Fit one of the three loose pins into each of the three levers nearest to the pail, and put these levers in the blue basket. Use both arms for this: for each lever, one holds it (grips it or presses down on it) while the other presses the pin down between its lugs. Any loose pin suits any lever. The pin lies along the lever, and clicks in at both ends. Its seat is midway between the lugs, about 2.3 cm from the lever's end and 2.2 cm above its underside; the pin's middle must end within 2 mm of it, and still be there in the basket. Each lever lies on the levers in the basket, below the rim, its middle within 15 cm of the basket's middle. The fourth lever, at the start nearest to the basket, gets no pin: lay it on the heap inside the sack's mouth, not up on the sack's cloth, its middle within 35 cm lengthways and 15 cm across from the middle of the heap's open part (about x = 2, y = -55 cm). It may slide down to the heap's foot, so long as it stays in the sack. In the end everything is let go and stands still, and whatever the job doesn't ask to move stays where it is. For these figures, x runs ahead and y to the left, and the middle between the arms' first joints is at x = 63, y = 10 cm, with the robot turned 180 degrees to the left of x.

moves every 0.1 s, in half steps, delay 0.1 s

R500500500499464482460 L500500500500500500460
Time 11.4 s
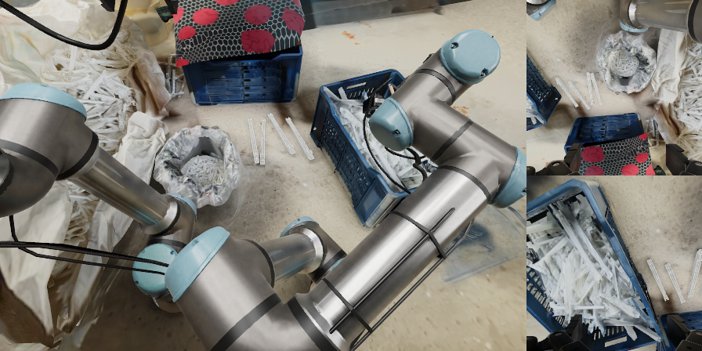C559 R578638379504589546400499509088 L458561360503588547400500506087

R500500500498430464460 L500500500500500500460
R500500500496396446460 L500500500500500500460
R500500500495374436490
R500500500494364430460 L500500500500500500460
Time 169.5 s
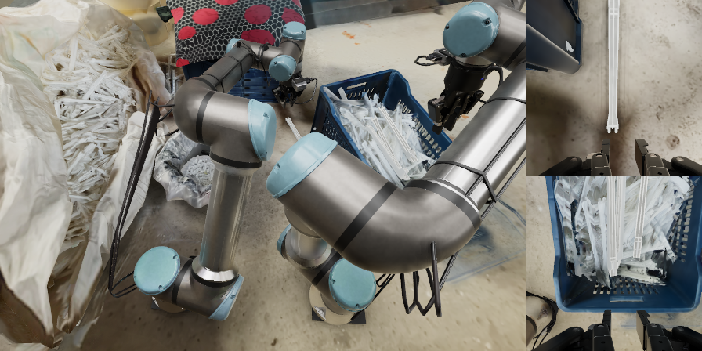C559 R614643371509597477594499533030 L527716466500600500407500463030

L508504501
L504500501
hold
hold
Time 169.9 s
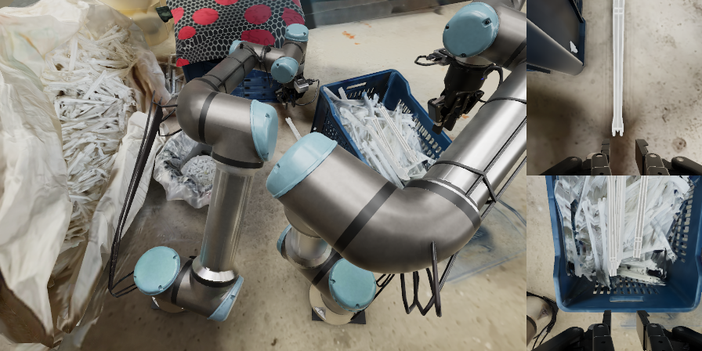C559 R614643371509597477594499533030 L529717466500600500407500463030

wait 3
L510534476
L532594431
L542624405
L540608416
L528576438
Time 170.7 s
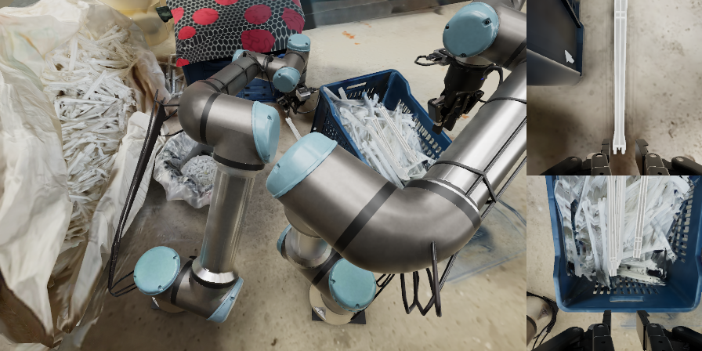C559 R614643371509597477594499533030 L531725460500600500407500463030

L516542463
L509520480
L504508491
L501502496
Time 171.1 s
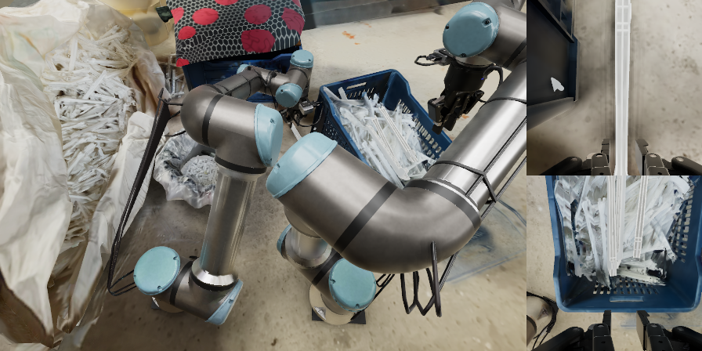C559 R614643371509597477594499533030 L534733454500600500407500463030

L500498500
L500496502
L499496504
L499496504
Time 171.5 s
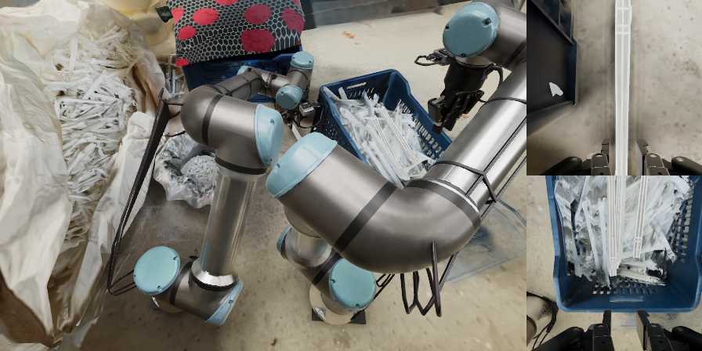C559 R614643371509597477594499533030 L534733454500600500407500463030

L499498504
hold
hold
hold
hold
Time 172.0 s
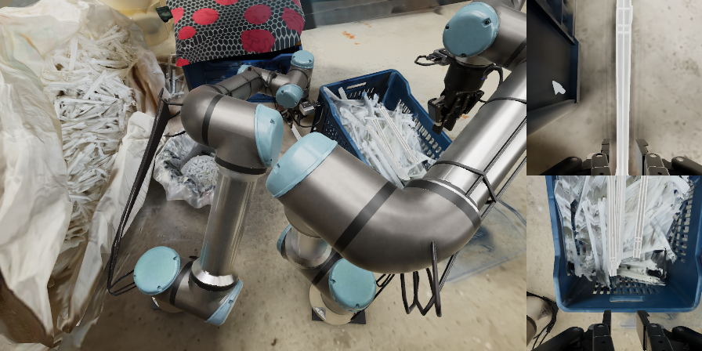C559 R614643371509597477594499533030 L534732454500600500407500463030

hold
L500504498
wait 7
L500510500
L500522500
L500524500
L500526500
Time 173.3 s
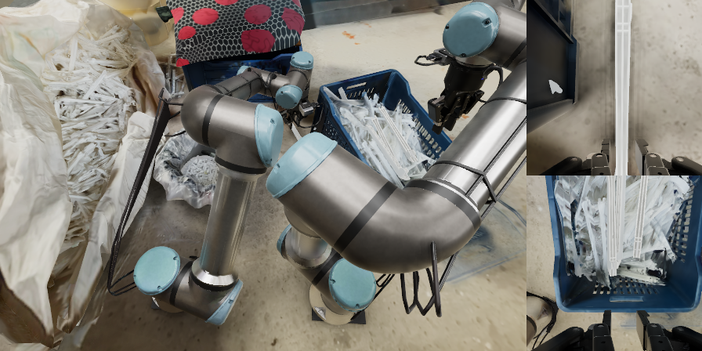C559 R614643371509597477594499533030 L534734454500600500407500463030

L500524500
L500518500
L500512500
L500506500500500500470
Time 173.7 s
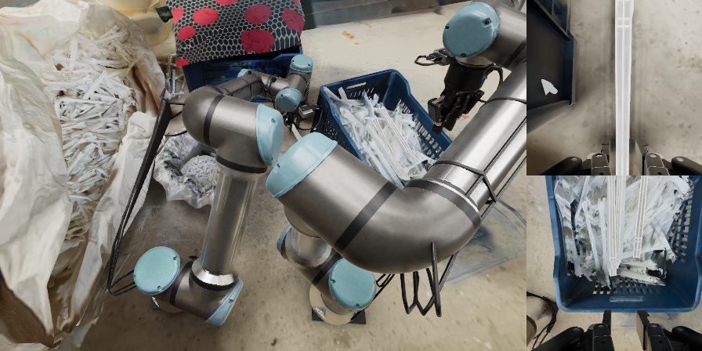C559 R614643371509597477594499533030 L534736454500600500407500463030

L500504500500500500470
L500502500500500500470
hold
L500500500500500500484
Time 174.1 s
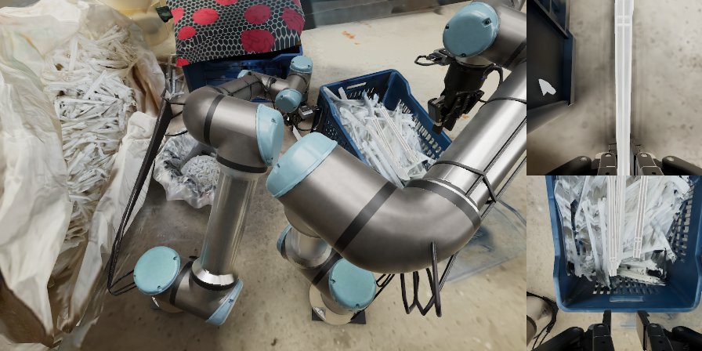C559 R614643371509597477594499533030 L534737454500600500407500463016

L500498500500500500484
L500498500500500500484
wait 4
L500492500
L500484500
L494464501
L487444504
L459416509
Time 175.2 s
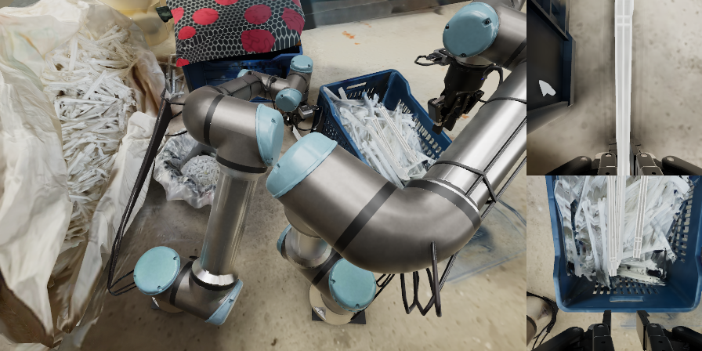C559 R614643371509597477594499533030 L534736454500600499407499463016

L431396512
L409380516
L393370517
L385368516
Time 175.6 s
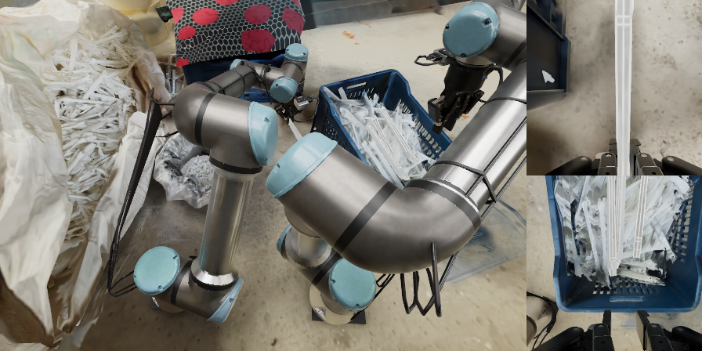C559 R614643371509597477594499533030 L527725455500600500407500463016

L383366517
L381364515
L381364517
L409394514
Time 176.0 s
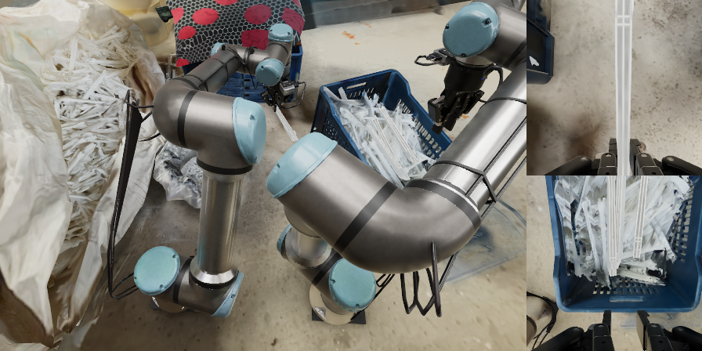C559 R614643371509597477594499533030 L513709457500600499407499463016

L409394514
L405392513
L397382514
L389372516
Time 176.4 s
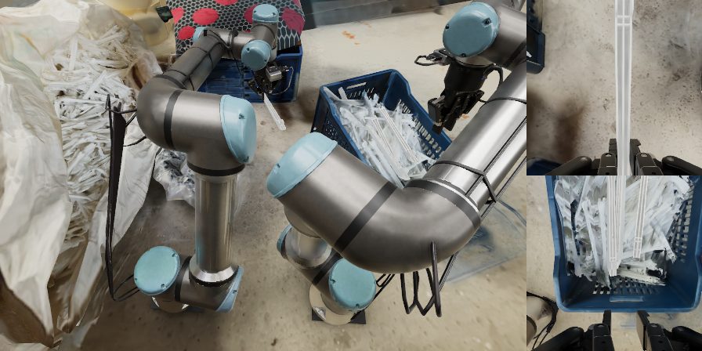C559 R614643371509597477594499533030 L502696458500600499407500463016

L383368517
L381364517
L379364518
L409394512
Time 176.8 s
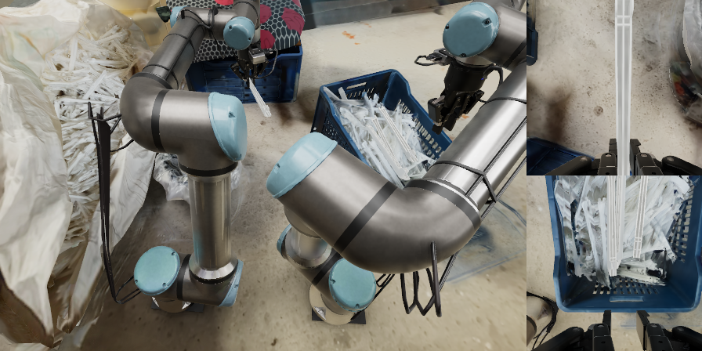C559 R614643371509597477594499533030 L488681460500600499407500463016

L409394512
L407392513
L397382514
L389372516
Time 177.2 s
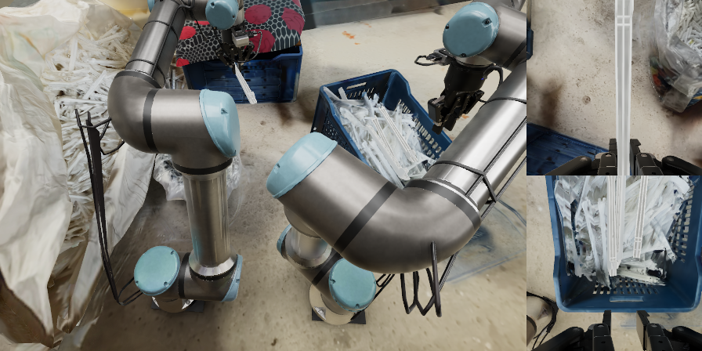C559 R614643371509597477594499533030 L477668462500600499407500463016

L383368517
L381364515
L381366515
L409400512
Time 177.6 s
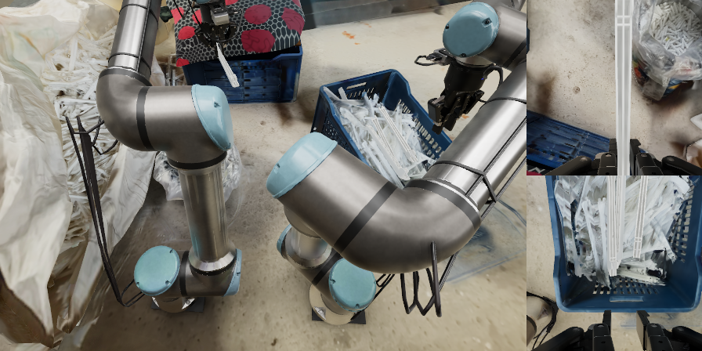C559 R614643371509597477594499533030 L463652464500600500407500463016

L437432509
L462462505
L480482504
L490492502
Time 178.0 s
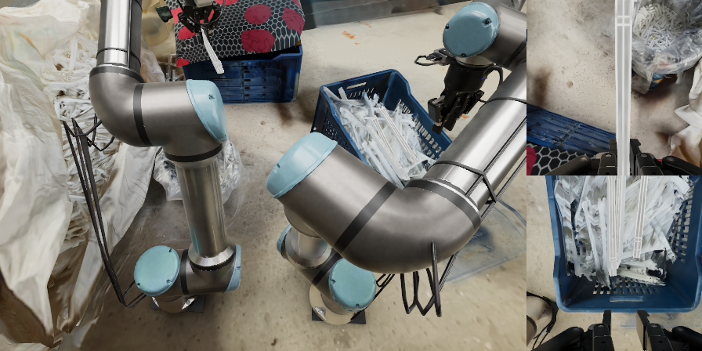C559 R614643371509597477594499533030 L454642465500600500407500463016

L494496501
hold
hold
hold
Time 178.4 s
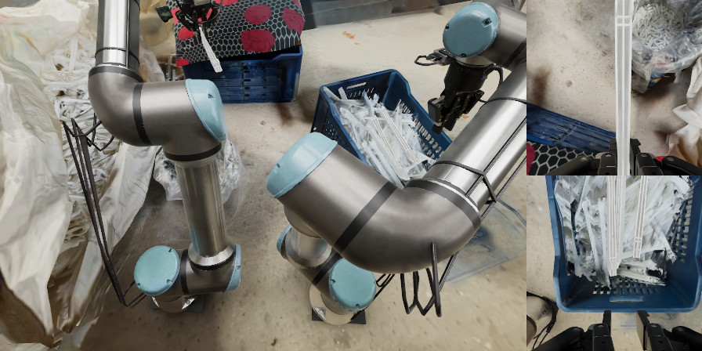C559 R614643371509597477594499533030 L454642465500600500407500463016

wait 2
L482512511500502500490
L424542540501504504490
L335588576502510510490
L232638605501514516490
L260624588500512514490
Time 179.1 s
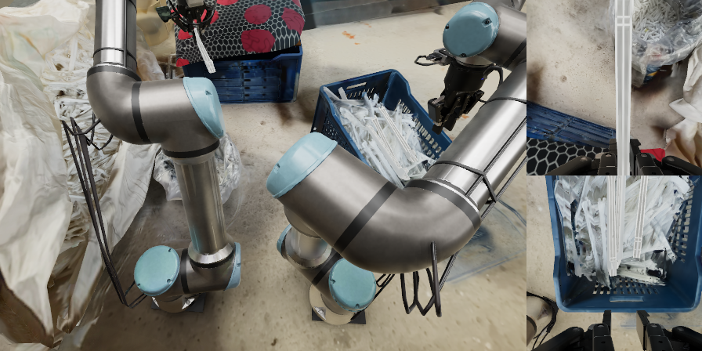C559 R614643371509597477594499533030 L445646470499600500407499464016

L316594561500508510490
L262620557498510513490
L318592539498508511490
L229636538495512515490
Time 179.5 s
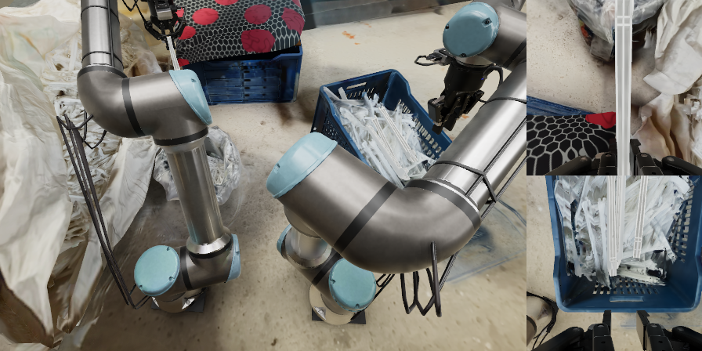C559 R614643371509597477594499533030 L418660479493600501405494469016

L283610527496510513490
L216644514493512516490
L279612505494510511490
L240632490492512514490
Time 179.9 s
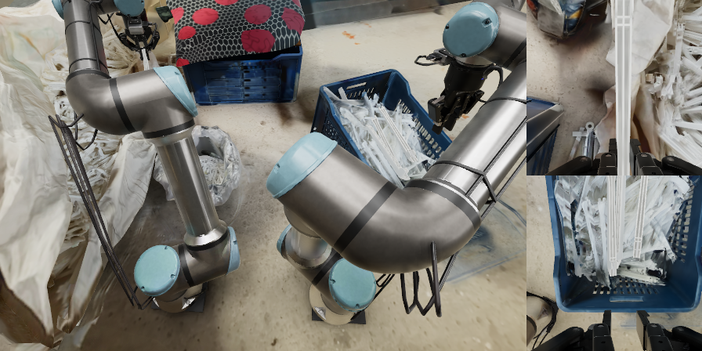C559 R614643371509597477594499533030 L389675483488599499404488473016

L305600486494508509490
L295606476492508510490
L326590472494506509490
L372568478495506507490
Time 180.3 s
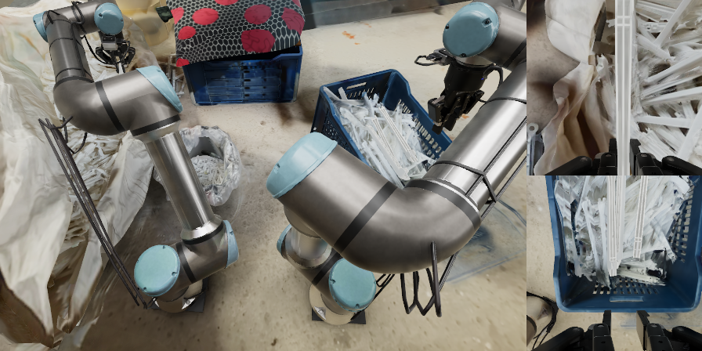C559 R614643371509597477594499533030 L363688482483599497404483477016

L418546482497504505490
L455526490
L479514494
L489506498
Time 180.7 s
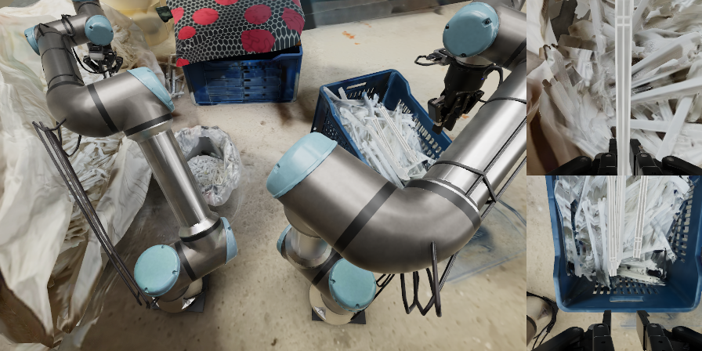C559 R614643371509597477594499533030 L350694480481598496404480480016

L496504499
hold
hold
hold
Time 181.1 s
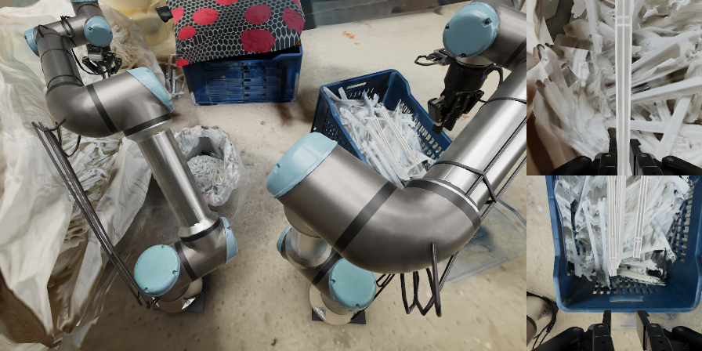C559 R614643371509597477594499533030 L349695480481598496404480480016

L500526500
L500574500
L502598500
L502586500
L502562500
L502534500
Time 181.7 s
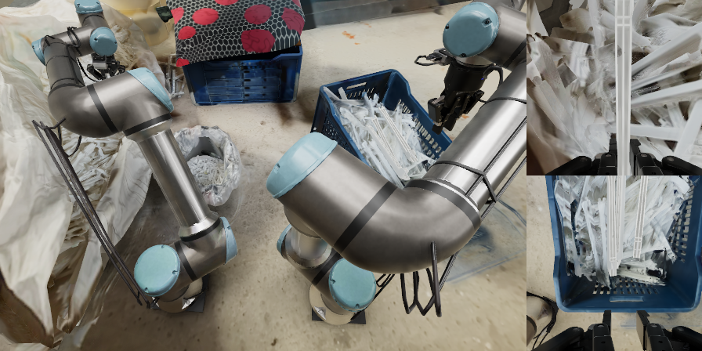C559 R614643371509597477594499533030 L349704479481598496404480480016

L502516500
L500506500
hold
L500494502
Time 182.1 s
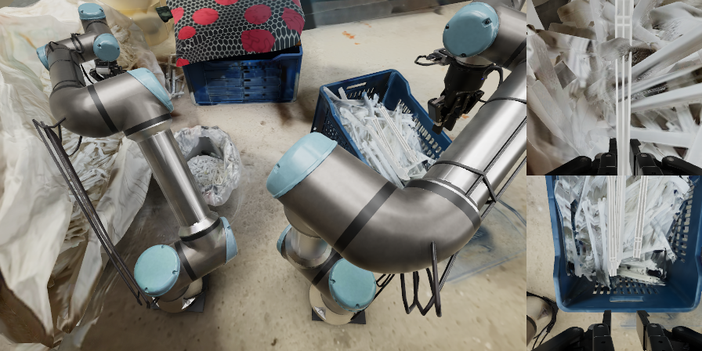C559 R614643371509597477594499533030 L349708479481598496404480480016

L500492502
L500492502
L500494500
L500496500
hold
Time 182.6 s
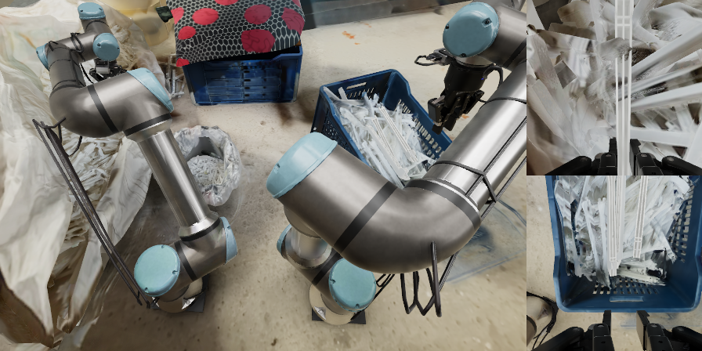C559 R614643371509597477594499533030 L349708479481598496404480480016

L500500500
L500502500
L500504500
L500506500
L500506500
L500508500
L500510500
L500510500
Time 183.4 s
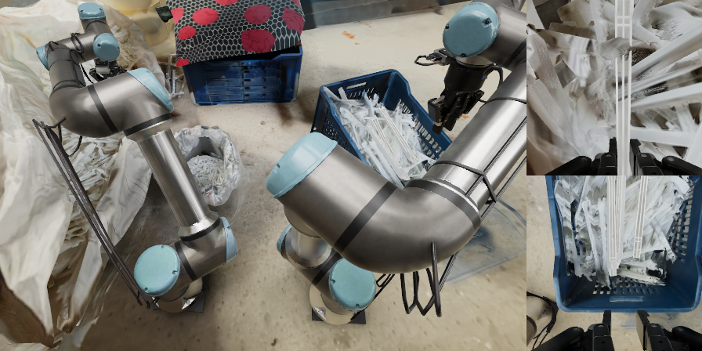C559 R614643371509597477594499533030 L349708480481598496404480480016

L500512500
L500512500
L502512500
L502512498
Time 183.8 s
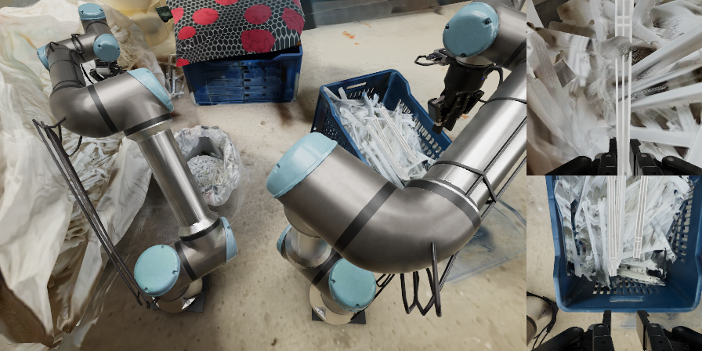C559 R614643371509597477594499533030 L349709480480598496404480480016

L502512498
L502514498
L500514500
L500514500
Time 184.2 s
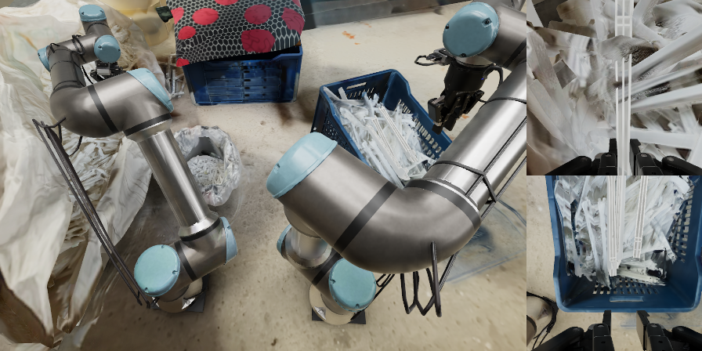C559 R614643371509597477594499533030 L349710479480598496404480480016

L500514500
L500514500
L500512500
L500512500
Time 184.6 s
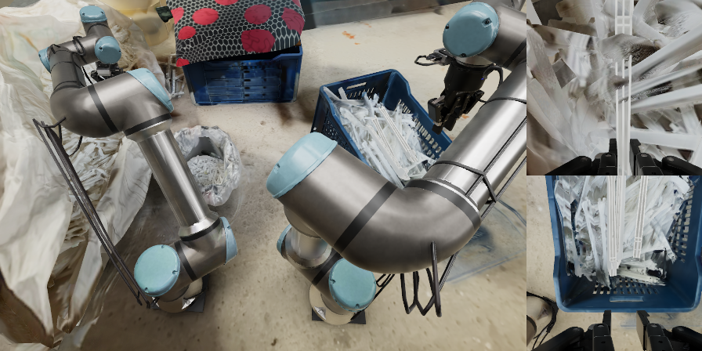C559 R614643371509597477594499533030 L349710480480598496404480480016

L500512500
L502512500
L502512498
L502510498
